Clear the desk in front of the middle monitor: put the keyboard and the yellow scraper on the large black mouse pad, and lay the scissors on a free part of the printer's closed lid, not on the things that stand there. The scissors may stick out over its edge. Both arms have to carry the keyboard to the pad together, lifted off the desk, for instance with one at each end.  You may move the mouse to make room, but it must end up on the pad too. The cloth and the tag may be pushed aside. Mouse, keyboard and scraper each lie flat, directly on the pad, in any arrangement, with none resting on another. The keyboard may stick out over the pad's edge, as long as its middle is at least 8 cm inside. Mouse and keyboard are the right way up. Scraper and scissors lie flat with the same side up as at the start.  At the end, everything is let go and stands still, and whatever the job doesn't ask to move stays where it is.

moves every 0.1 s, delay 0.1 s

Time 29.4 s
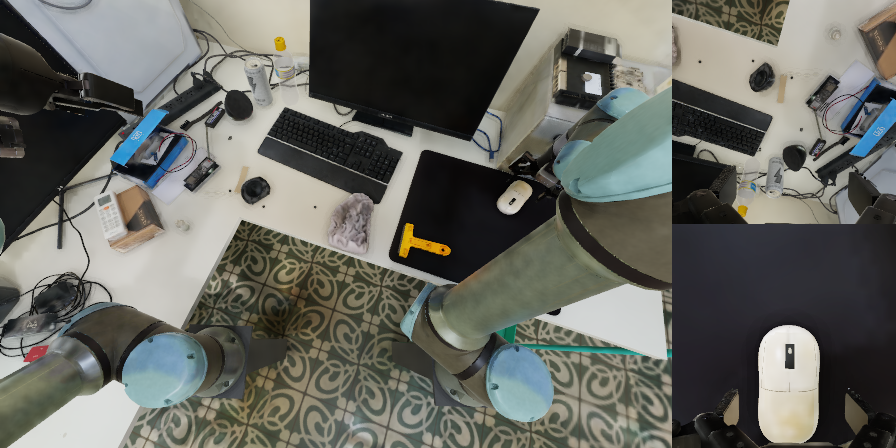C567 R633678351500600500428500569087 L412581333505586550400502506088

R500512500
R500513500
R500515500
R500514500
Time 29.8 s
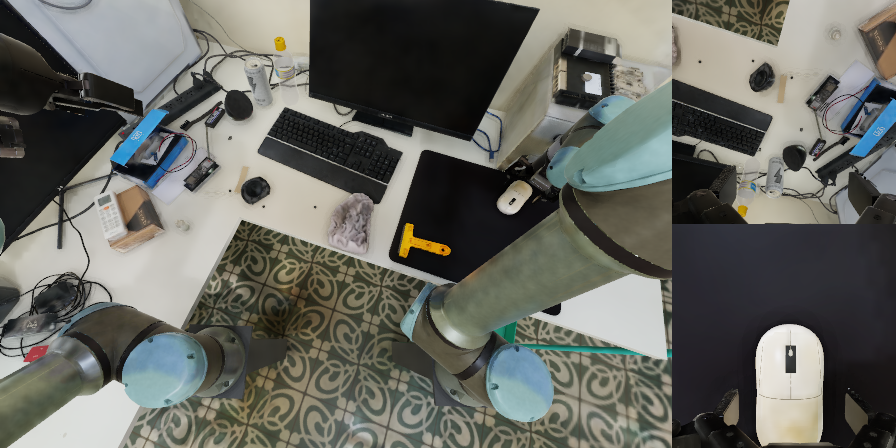C567 R634683351500600500428500570087 L412581333505586550400502506088

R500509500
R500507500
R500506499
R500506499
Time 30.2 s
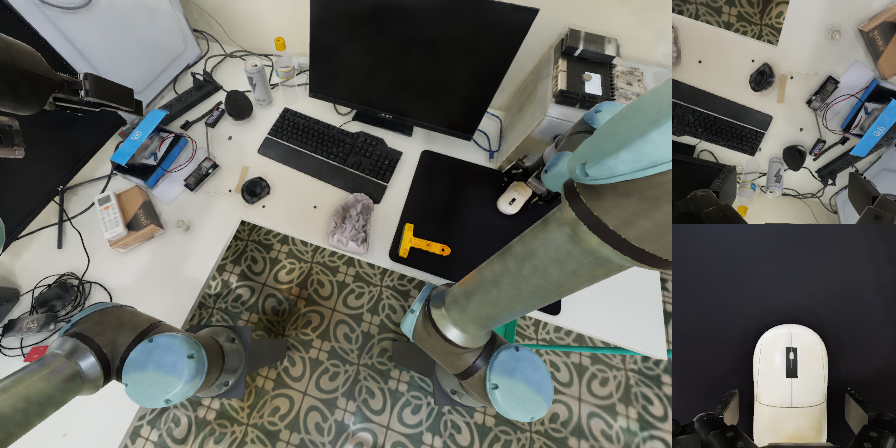C567 R634687351500600500428500570087 L412581333505586550400502506088

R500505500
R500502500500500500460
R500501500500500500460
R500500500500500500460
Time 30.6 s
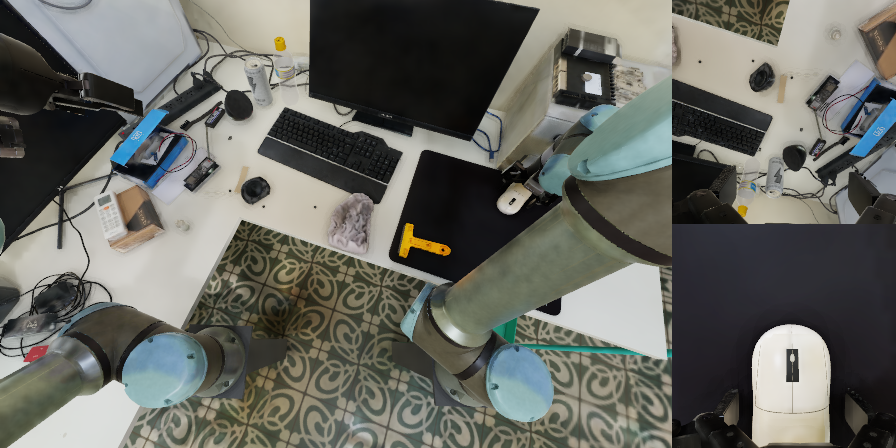C567 R634688351500600500428500570079 L412581333505586550400502506088

R500499500500500500460
R500499500500500500460
R500500500500500500460
R500500500500500500460
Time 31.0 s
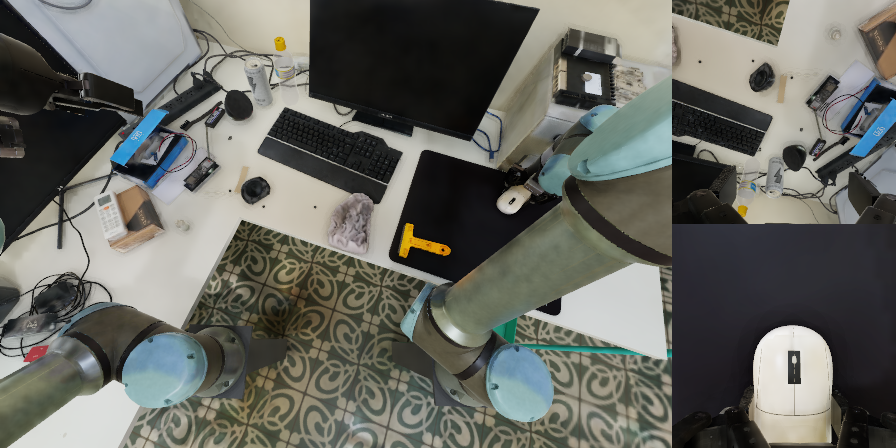C567 R634688351500600500428500570060 L412581333505586550400502506088

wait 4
R500493500
R500487500
R500484498500509500490
R500487496500517500490
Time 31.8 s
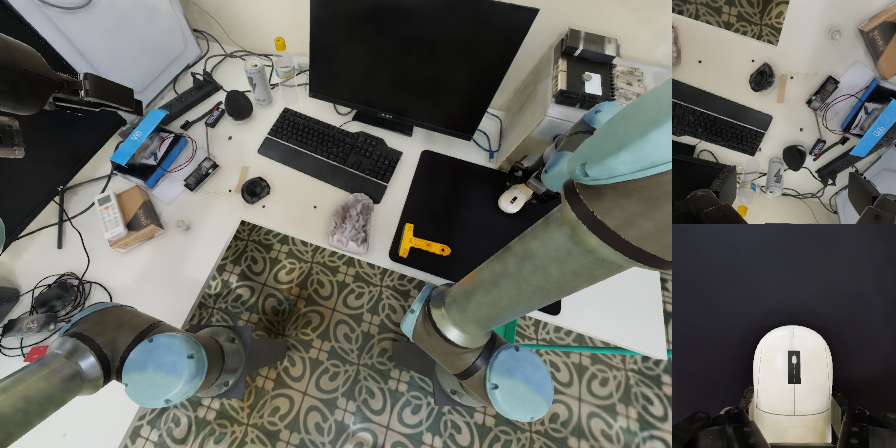C567 R633686350500600500429500570060 L412581333505586550400502506088

R500488493500523500490
R500488490500523500490
R500492492500515500490
R500496496500506500490
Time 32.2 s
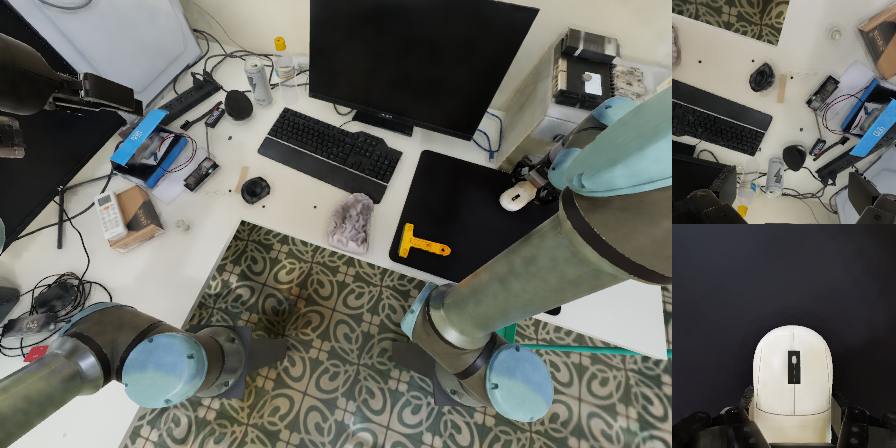C567 R633681348500600500449500586060 L412581333505586550400502506088

hold
hold
hold
R504499490500502500490
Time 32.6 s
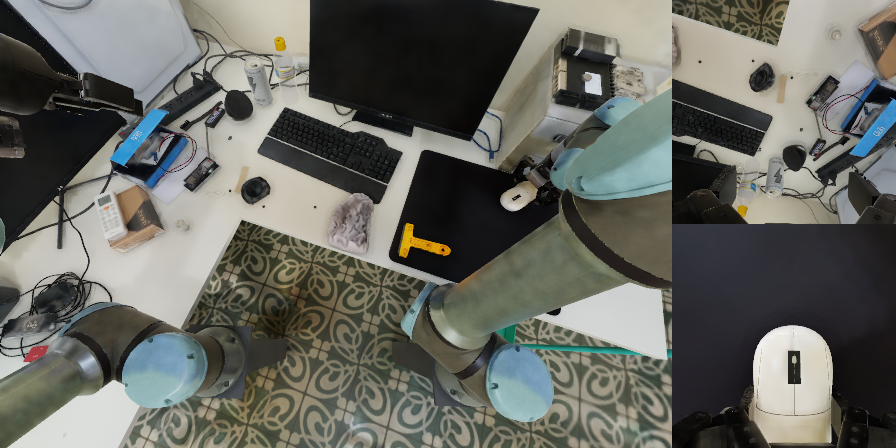C567 R633681348500600500451500587060 L412581333505586550400502506088

R511495462500508500490
R517491426500517500490
R515491397501524500490
R504496385501528500490
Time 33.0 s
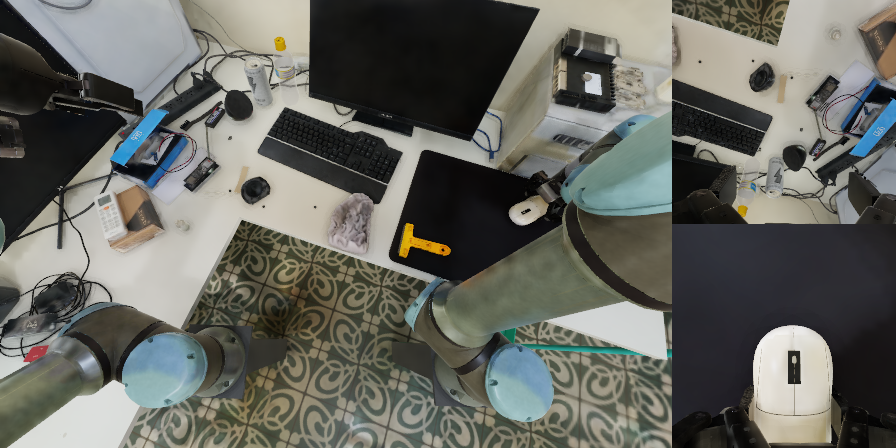C567 R637679330500600500463500593060 L412581333505586550400502506088

R489504387500529500490
R478511403500527500490
R475514427500522499490
R481511455500514499490
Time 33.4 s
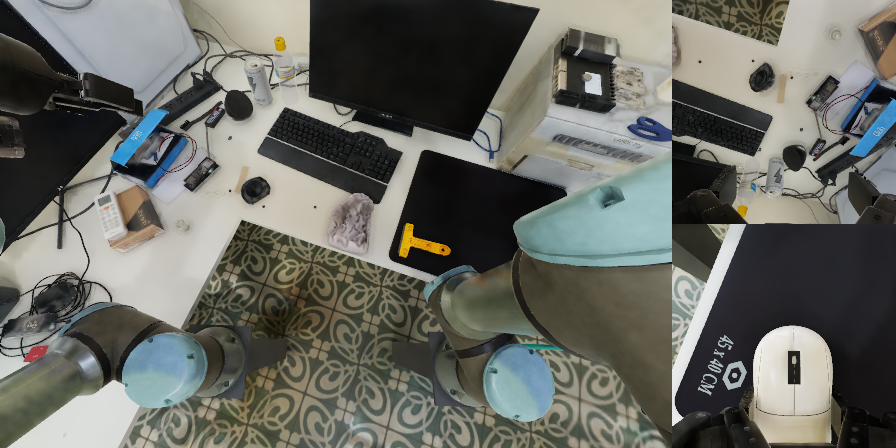C567 R633681291500600500498500600060 L412581333505586550400502506088

R491505481500506500490
R498502495
hold
hold
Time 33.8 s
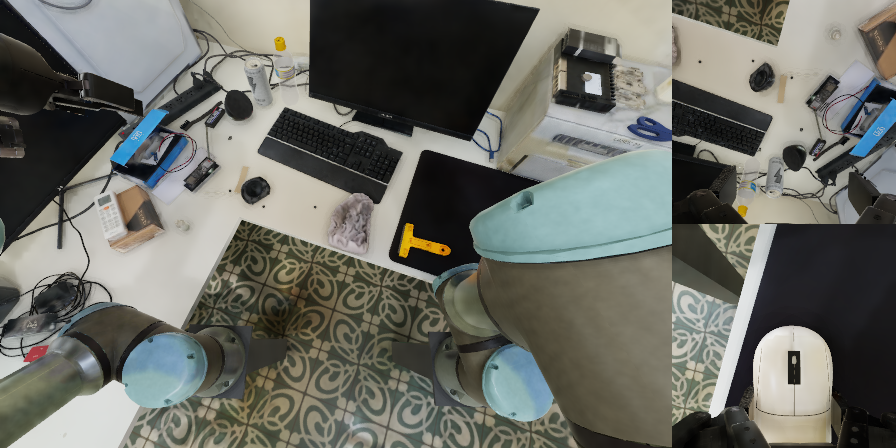C567 R629682283500600500506500600060 L412581333505586550400502506088

hold
R499503500
R499506500
R499508500
R500509500
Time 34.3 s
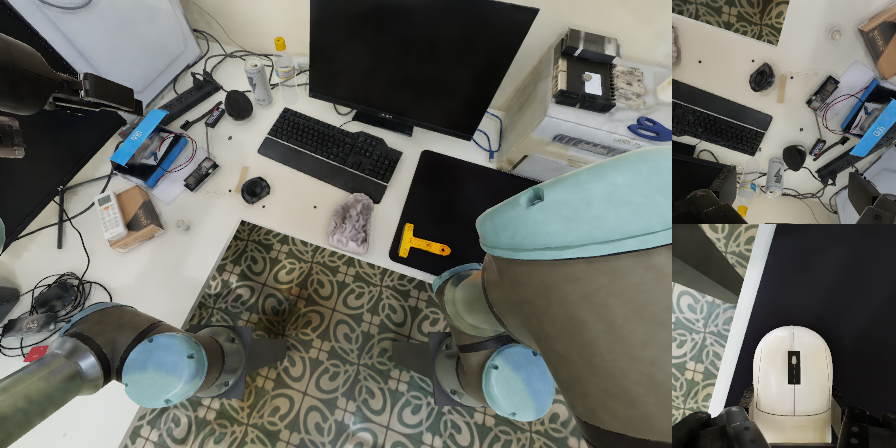C567 R629684283500600501506499600060 L412581333505586550400502506088

R500508500
R500508500
R500506500
R499505500
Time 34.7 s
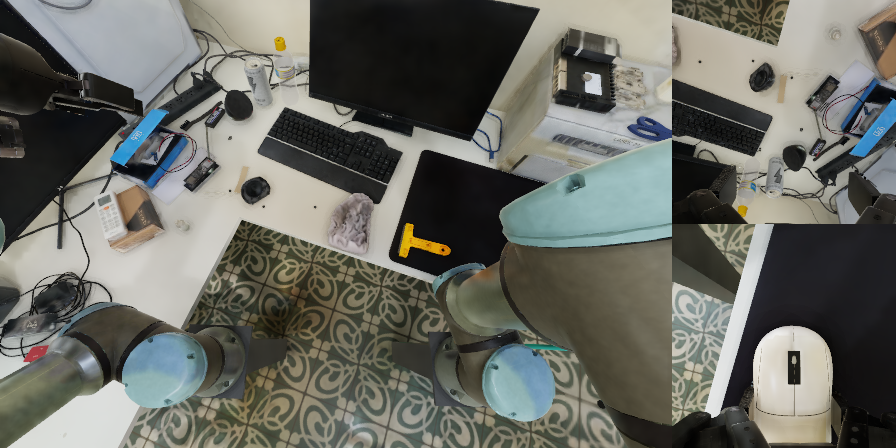C567 R629687283500600501506499600060 L412581333505586550400502506088

R499503500500501500519
R500501500500501500519
R500500500500500500519
R500500500500500500516
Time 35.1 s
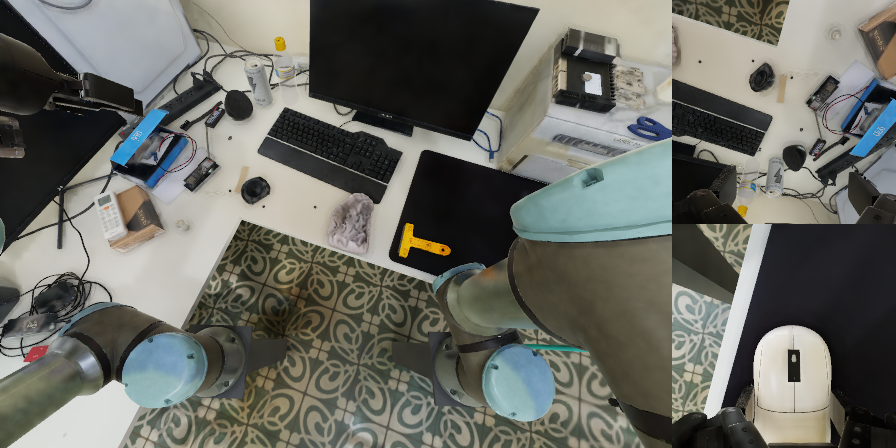C567 R629688283500600501507499600071 L412581333505586550400502506088

hold
hold
hold
hold
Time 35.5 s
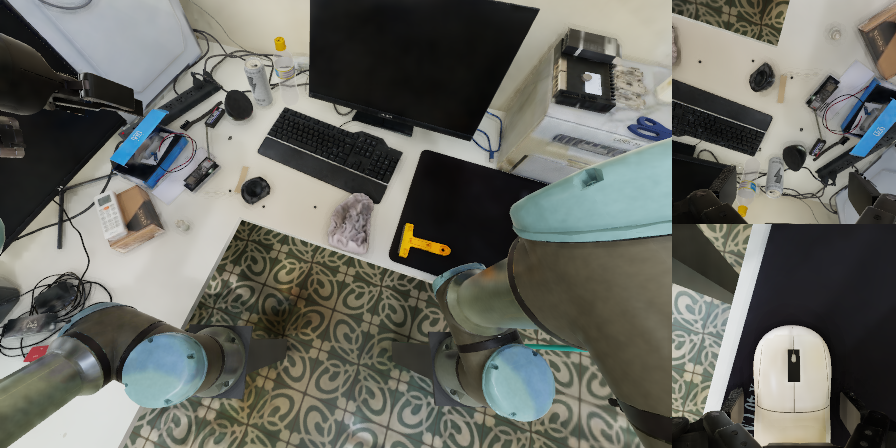C567 R629688283500600501507499600080 L412581333505586550400502506088

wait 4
R500494500500500500507
R500488500500500500507
R501477501500500500507
R501471501
R498473503500508499500
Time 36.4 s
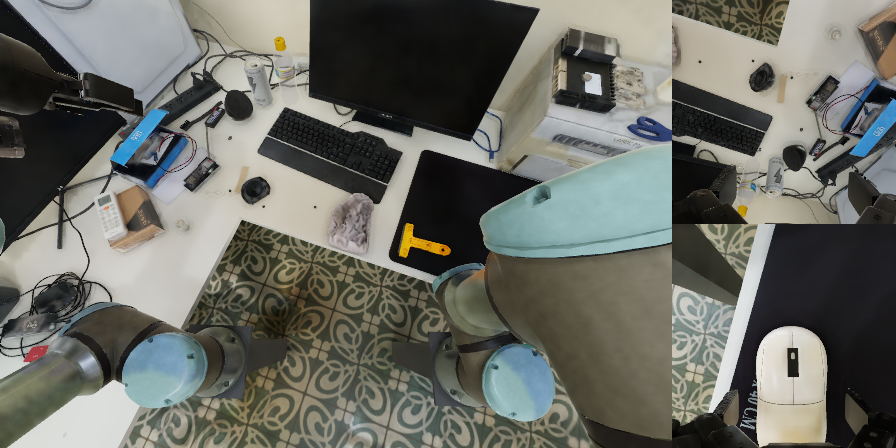C567 R629682283500600500507500600087 L412581333505586550400502506088

R495481505500517499500
R491486508500523500500
R489486510500523500500
R492490508500514500500
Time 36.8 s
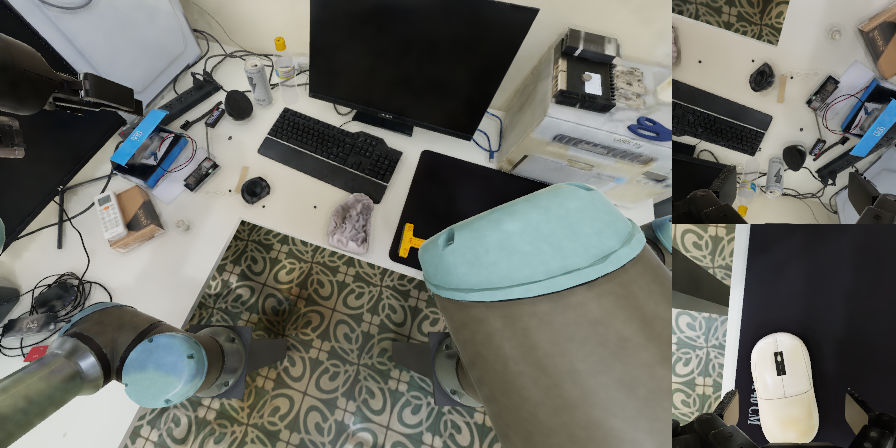C567 R627675285500600500528500596087 L412581333505586550400502506088

R497496504500506500500
hold
hold
hold
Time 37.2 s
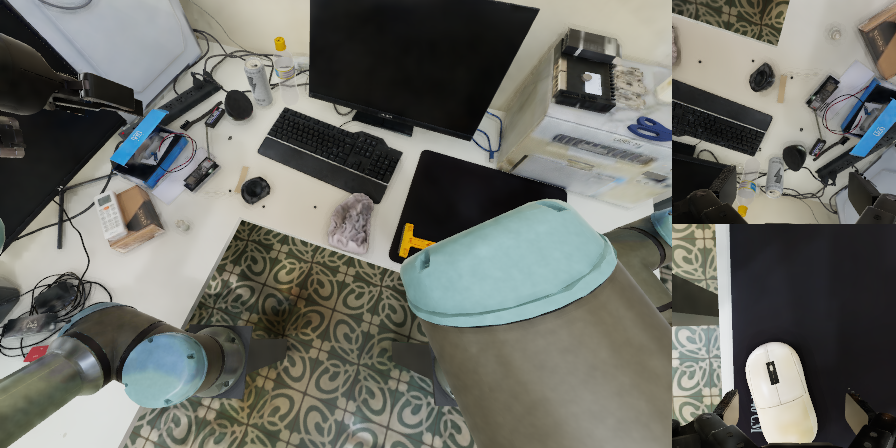C567 R625674287500600500536500593087 L412581333505586550400502506088

hold
R500499502
R498498510
R496496522
R493494534
R489493545
R481493555
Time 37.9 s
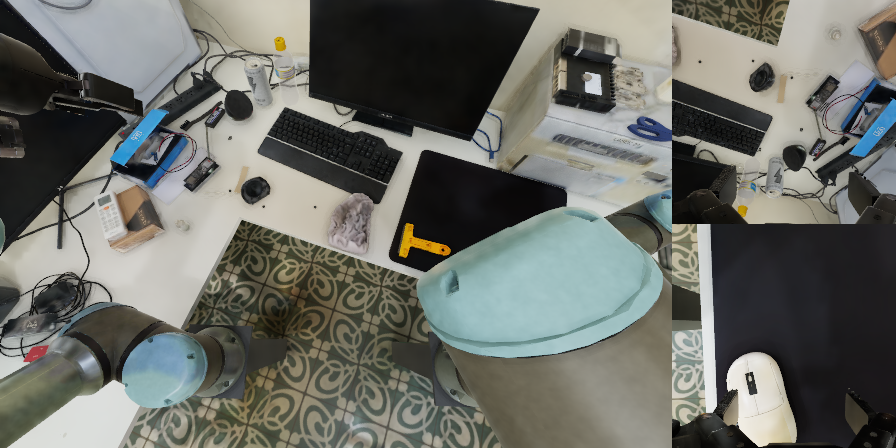C567 R624672296500600500536500593087 L412581333505586550400502506088

R473494564500501500500
R463495570
R452498574
R440501574500501500500
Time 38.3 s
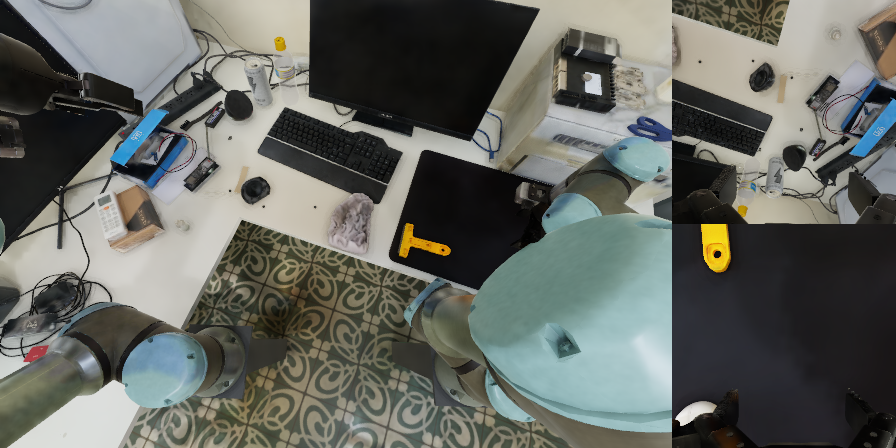C567 R613670319500600500537500593087 L412581333505586550400502506088

R429504571
R419506566500502500500
R412508558
R410510549
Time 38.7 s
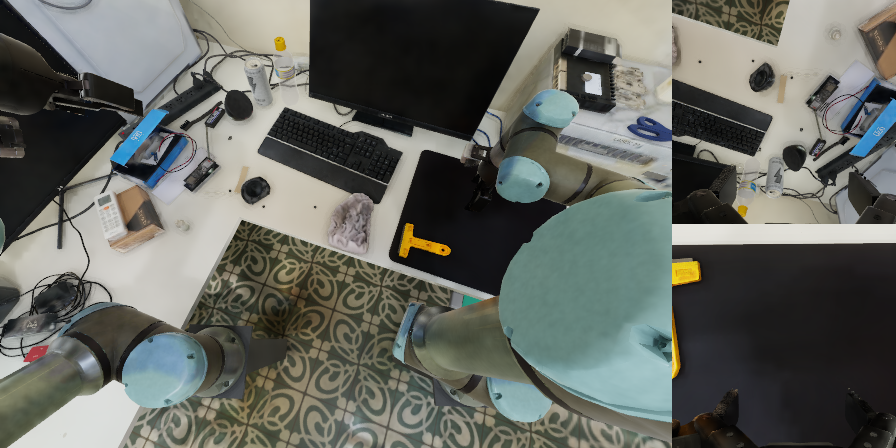C567 R587671345500600500539500592087 L412581333505586550400502506088

R411511538
R418512528500501500500
R429511519
R445509512
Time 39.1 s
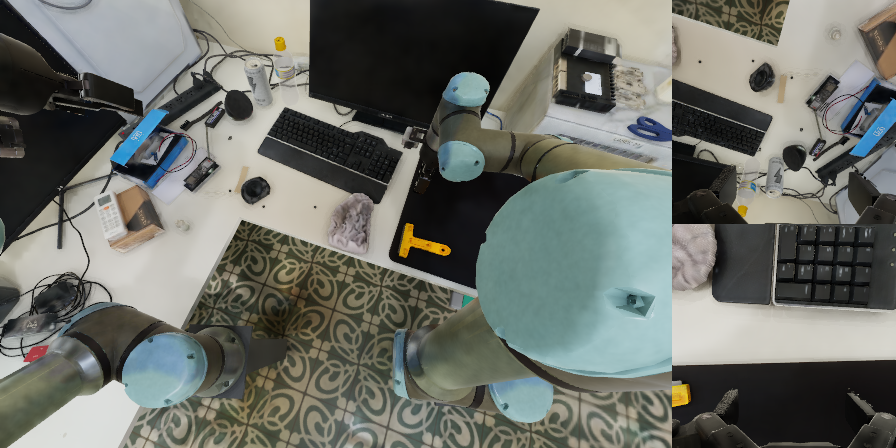C567 R556675358500600500539500592087 L412581333505586550400502506088

R465505506
R485502502
R496500501
hold
